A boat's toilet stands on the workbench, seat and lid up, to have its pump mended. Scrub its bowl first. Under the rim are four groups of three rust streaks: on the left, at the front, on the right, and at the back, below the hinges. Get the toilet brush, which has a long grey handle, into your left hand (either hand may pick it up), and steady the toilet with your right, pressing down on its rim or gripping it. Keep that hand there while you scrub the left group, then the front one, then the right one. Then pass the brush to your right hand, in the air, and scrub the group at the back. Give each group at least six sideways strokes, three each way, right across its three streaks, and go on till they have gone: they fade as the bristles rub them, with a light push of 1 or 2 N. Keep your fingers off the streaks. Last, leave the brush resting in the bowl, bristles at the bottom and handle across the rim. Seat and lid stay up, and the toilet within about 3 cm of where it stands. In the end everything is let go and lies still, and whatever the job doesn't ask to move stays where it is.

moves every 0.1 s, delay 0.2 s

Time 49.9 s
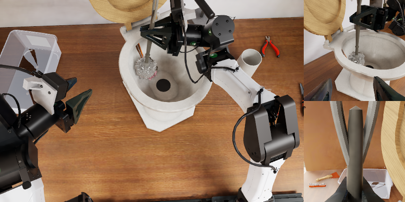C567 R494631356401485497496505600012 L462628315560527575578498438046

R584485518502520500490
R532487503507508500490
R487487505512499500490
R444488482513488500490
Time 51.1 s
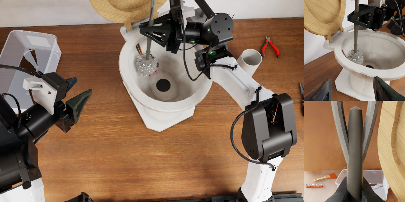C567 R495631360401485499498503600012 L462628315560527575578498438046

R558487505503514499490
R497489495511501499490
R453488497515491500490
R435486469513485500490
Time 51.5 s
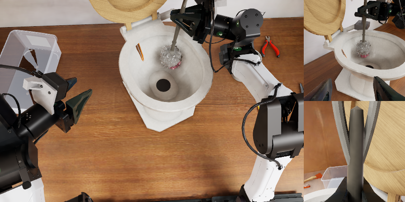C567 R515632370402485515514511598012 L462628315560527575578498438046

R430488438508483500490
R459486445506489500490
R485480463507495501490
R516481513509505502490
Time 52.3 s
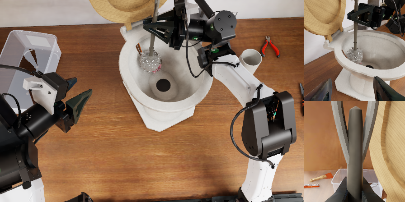C567 R496631361401485500499503600012 L462628315560527575578498438046

R523487504508506499490
R465491490513493499490
R426492477514484500490
R428490453511483500490
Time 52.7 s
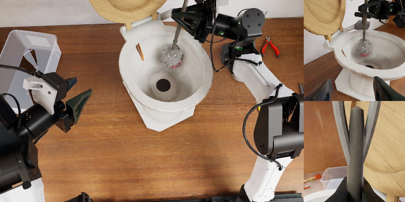C567 R514630370402485515514510599012 L462628315560527575578498438046

R448488432504485499490
R482485463505494500490
R498482499508500501490
R533484536509509501490
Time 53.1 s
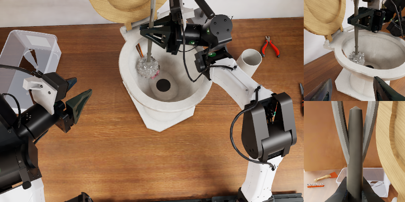C567 R493633357401485498497507600012 L462628315560527575578498438046

R566486560509517501490
R584488544504521500490
R581486514501519500490
R540487495506509499490
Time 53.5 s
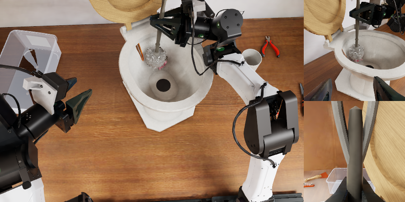C567 R505631367401485508507505600012 L462628315560527575578498438046

R512485495510503499490
R497488493513502496490
R492490489513503493490
R483491480517504487490
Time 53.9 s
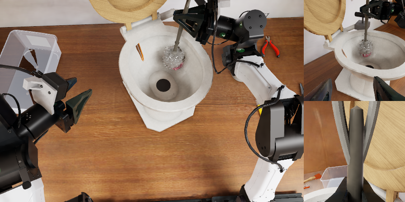C567 R516631369403485517515512598012 L462628315560527575578498438046

R476491470521504483490
R466492459527504477490
R456492453531504473490
R444494444535505465490
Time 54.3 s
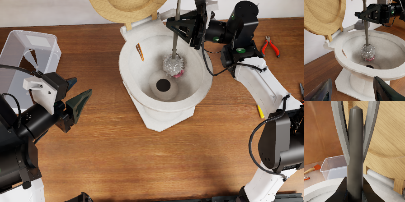C567 R510637365402501521521516597012 L462628315560527575578498438046

R437496441536506459490
R444496453533506463490
R459492470530508470490
R485481492524508483490
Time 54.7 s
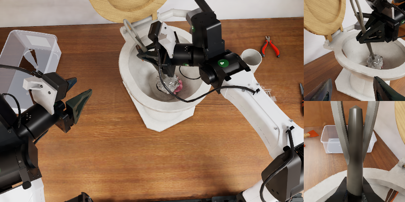C567 R492643347408532522522495598012 L462628315560527575578498438046

R501473504518507493490
R506469505513503499490
R505469500509501501490
R502468497508498503490
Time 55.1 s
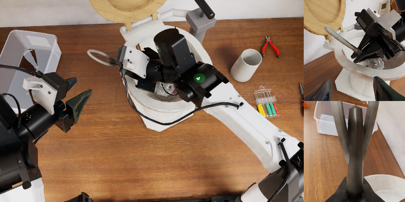C567 R481649338421551534521471593012 L462628315560527575578498438046

R501468496507498504490
R501472495506497504490
R501479494504498503490
R500486495502498502490
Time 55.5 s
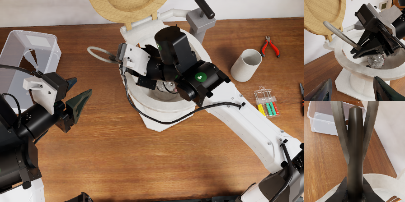C567 R481646339422550537522466592012 L462628315560527575578498438046

R499495496
R499501498
R499503499
R499503499
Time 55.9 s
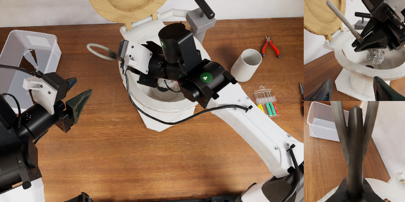C567 R482641339420547538522463590012 L462628315560527575578498438046

R499503500
R500503500
R500503501
R500503501
R500503500
R500503500
R500503500
R502500502499499502490
R504498503498498505490
R510491505496494512490
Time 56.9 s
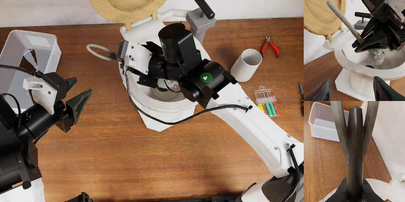C567 R481641338420547537521464591012 L462628315560527575578498438046

R516487507493491517490
R524484508489485523490
R527479507486480528490
R527482507485477528490
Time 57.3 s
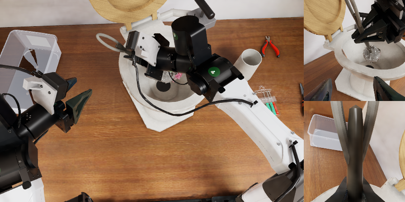C567 R485635343413535533522467592012 L462628315560527575578498438046

R524493508482474525490
R516511510479475518490
R513523513476478513490
R509525512476482509490
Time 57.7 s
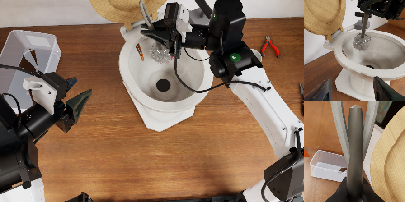C567 R496620350401503517515470594012 L462628315560527575578498438046

R509523513476485506490
R507524514476488503490
R506522516478491502490
R504517514481494501490
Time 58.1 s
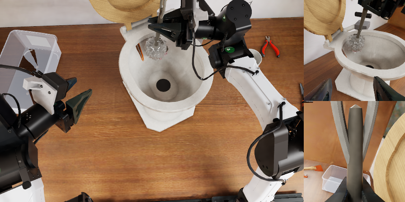C567 R499620353401490498501477597012 L462628315560527575578498438046

R504510512485497501490
R503507511488499501490
R502506511491501500490
R501508512492502500490
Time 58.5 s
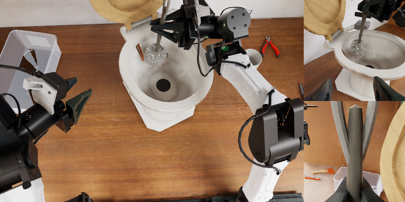C567 R501624354401488492493487599012 L462628315560527575578498438046

R501507512495502500490
R501506511496502501490
R501506511496502501490
R501507510496502501490
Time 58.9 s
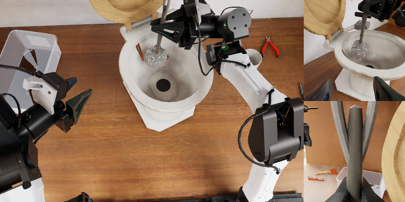C567 R501624354401488491492491599012 L462628315560527575578498438046

R500504508497502501490
R500500505
R500497502
R500498501
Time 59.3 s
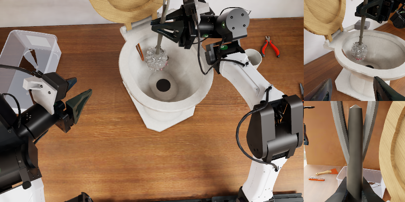C567 R501626357401488492493495600012 L462628315560527575578498438046

hold
hold
hold
hold
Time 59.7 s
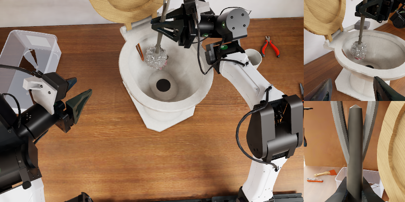C567 R501625357401487493494495600012 L462628315560527575578498438046

R522503519499507499490
R545506539497514499490
R537507539499512500490
R515507528502506500490
R455509501504491500490
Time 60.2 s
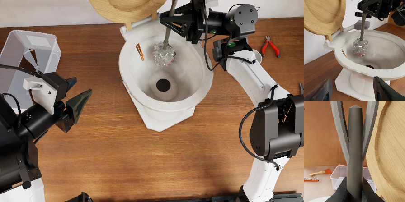C567 R510626364401487502502498600012 L462628315560527575578498438046

R414511487509482501490
R416510456506481501490
R438507431500484499490
R472504462502494500490
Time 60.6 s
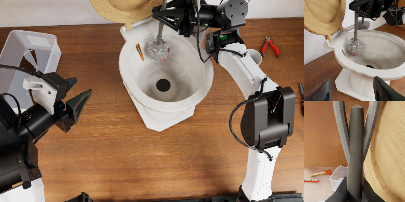C567 R502626366401487495496498600012 L462628315560527575578498438046

R491493494506500502490
R531491535508511503490
R563495563507519502490
R581500549501522500490
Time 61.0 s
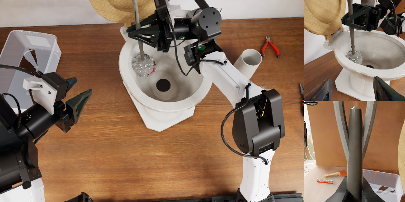C567 R486629355402488482482498598012 L462628315560527575578498438046

R581501518495520499490
R530503504503509500490
R488498507511499501490
R442499483512488501490
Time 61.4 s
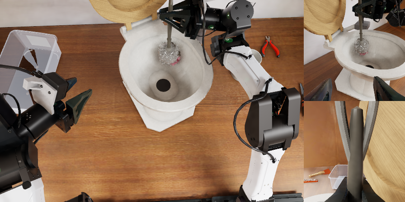C567 R507629368401488501500504600012 L462628315560527575578498438046

R413503456510481501490
R431504441506484500490
R460498438501488499490
R495499487503499500490
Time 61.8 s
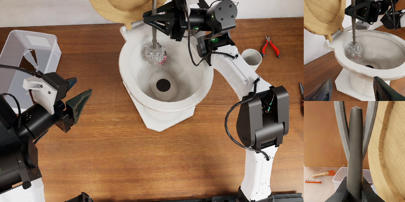C567 R492628361402487488489498599012 L462628315560527575578498438046

R512495530508505502490
R552493549506515502490
R588502555500523500490
R580504532497520499490
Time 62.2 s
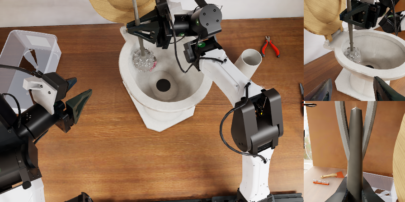C567 R488627358402487484485495599012 L462628315560527575578498438046

R556500505498514499490
R496499496509501500490
R452502499514491501490
R429502468511484501490
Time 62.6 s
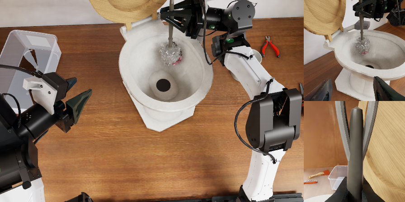C567 R508628368401487502502505600012 L462628315560527575578498438046

R423507434505481500490
R452505443502487499490
R480495461502493499490
R517490512508505502490
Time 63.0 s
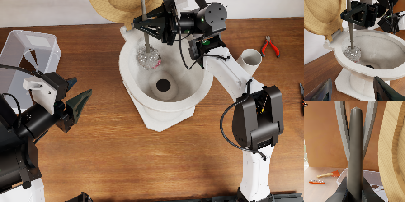C567 R490629361402487488488499599012 L462628315560527575578498438046

R540494552509512502490
R571493549504519501490
R592499531497522499490
R559502513499515499490
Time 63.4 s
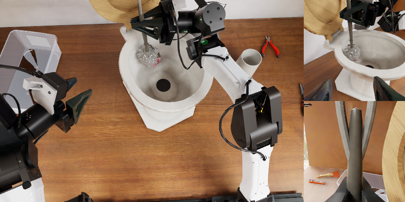C567 R492627362402487488489496599012 L462628315560527575578498438046

R523494505506507500490
R465498490512494501490
R424501477514484502490
R424501451509482501490
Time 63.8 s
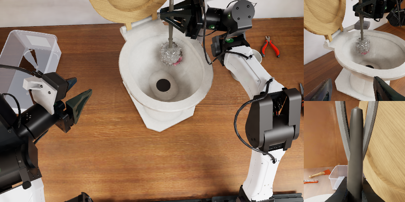C567 R507628368401487501501505600012 L462628315560527575578498438046

R442504429501484499490
R476502462501493499490
R496492499507500502490
R536491538508511502490
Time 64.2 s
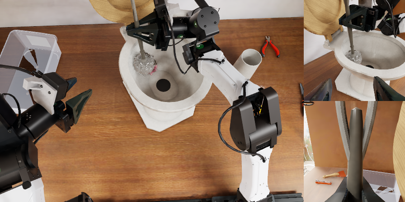C567 R485631355402487482482501598012 L462628315560527575578498438046

R569496564506519501490
R583502546500521499490
R577501514495518498490
R538501495502510499490
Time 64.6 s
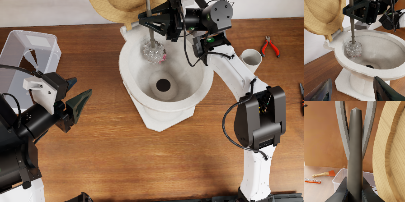C567 R497627365401487492493497600012 L462628315560527575578498438046

R511496494507504500490
R498496479508501500490
R496495461508501500490
R496493455507501500490
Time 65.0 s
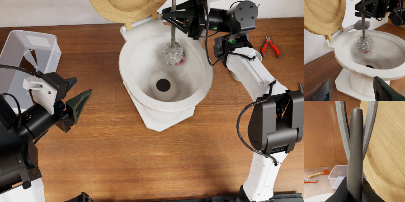C567 R508628367401487503502504600012 L462628315560527575578498438046

R496485456507500500490
R496485467507499500490
R496492479504499500490
R496499487
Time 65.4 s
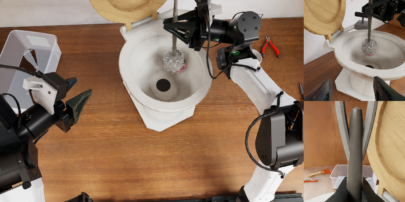C567 R509627358401487504504499600012 L462628315560527575578498438046

R496501489
R496500488
R496500488
R497498489
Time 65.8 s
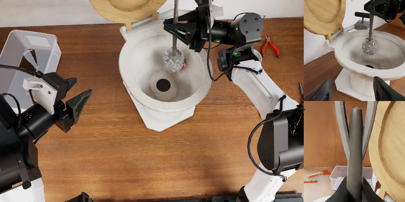C567 R509626357401487504505498600012 L462628315560527575578498438046

R499496492
R500497495
R500500498
R499502499
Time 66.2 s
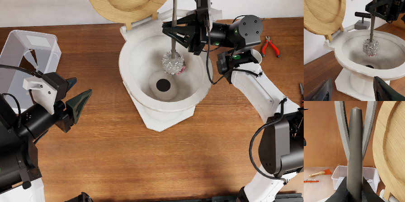C567 R508625354401487504504497600012 L462628315560527575578498438046

R499502500
hold
hold
hold
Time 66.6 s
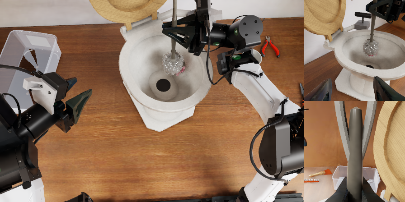C567 R508625354401487504504497600012 L462628315560527575578498438046

R497502500500500498490
R494503499501500497490
R487503496505501494490
R481500492508502492490
R475497490515504490490
R471492491521505489490
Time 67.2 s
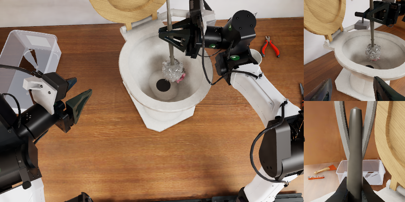C567 R505632354400495504503509600012 L462628315560527575578498438046

R463495491524505485490
R457501491525506480490
R449515490527506474490
R446526492528506468490
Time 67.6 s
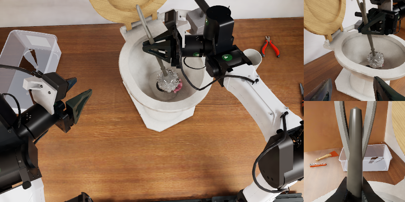C567 R493639347401513504505509599012 L462628315560527575578498438046

R458529501525506473490
R472533513521506478490
R486534519513506484490
R493529520509506489490
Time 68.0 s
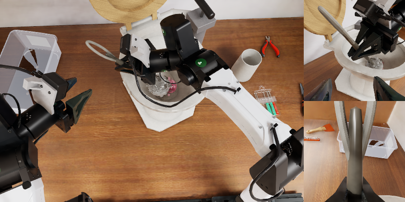C567 R476646337409540509504487599012 L462628315560527575578498438046

R494518515506504494490
R493513510504502496490
R494512508
R495511508
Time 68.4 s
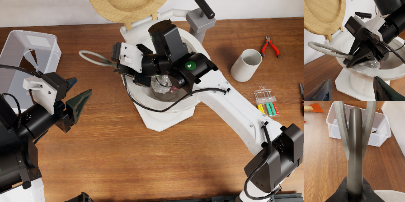C567 R475653340415550518507478597012 L462628315560527575578498438046

R495510507
R495510507
R495510506
R495508505
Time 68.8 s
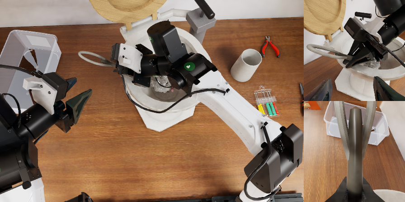C567 R475653340416551520508476597012 L462628315560527575578498438046

R497503503
R497502502
R497502501
R498502500
